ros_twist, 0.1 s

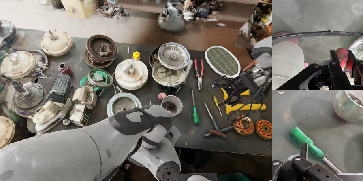R 412 -397 158, -23 68 -69, 78 56 29, 84. L 298 -90 110, 56 0 -83, 0 100 0, 16. Camera 131 9 859, 42 -3 -91, -2 -100 3

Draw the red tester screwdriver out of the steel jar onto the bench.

right_twist: {linear: {x: 0.000, y: 0.000, z: 0.000}, angular: {x: 0.00, y: 0.00, z: 0.00}}
right_gripper: {position: 0.083}
left_twist: {linear: {x: -0.008, y: -0.001, z: -0.157}, angular: {x: 0.00, y: 0.00, z: 0.00}}
left_gripper: {position: 0.000}
